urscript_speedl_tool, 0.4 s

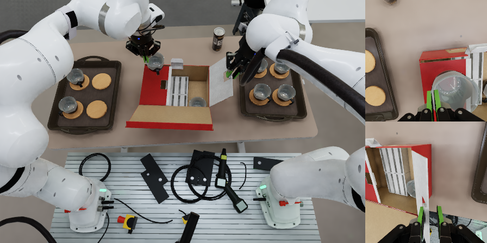R 179 739 541, -35 93 -9, 94 35 -4, 25. L -156 732 616, -1 100 0, 100 1 -2, 6. Camera 959, -1 91 42, 100 1 0

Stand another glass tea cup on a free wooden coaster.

speedl(in_tool([0.000, 0.000, 0.000, 0.00, 0.00, 0.00]), a=5) # right
rq_move(185) # right
speedl(in_tool([0.017, -0.140, 0.004, 0.00, 0.00, 0.00]), a=5) # left
rq_move(255) # left
